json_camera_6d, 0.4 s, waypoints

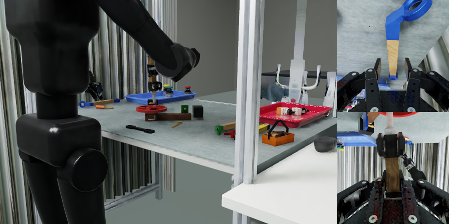R -63 -157 1323, -53 15 83, -82 14 -55, 23. L -374 -79 1718, 32 75 58, -81 -10 58, 44. Camera 289, -1 -98 -19
{"right": {"position": [-0.063, -0.157, 1.323], "rotation": [0.201, 0.978, -0.051, -0.822, 0.140, -0.551], "gripper": 0.023}, "left": {"position": [-0.374, -0.079, 1.718], "rotation": [-0.497, 0.651, -0.574, -0.806, -0.102, 0.582], "gripper": 0.044}}

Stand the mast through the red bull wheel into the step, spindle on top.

{"right": {"position": [-0.069, -0.157, 1.324], "rotation": [0.168, 0.980, -0.107, -0.842, 0.086, -0.532], "gripper": 0.013}, "left": {"position": [-0.374, -0.079, 1.718], "rotation": [-0.497, 0.651, -0.574, -0.806, -0.102, 0.582], "gripper": 0.044}}
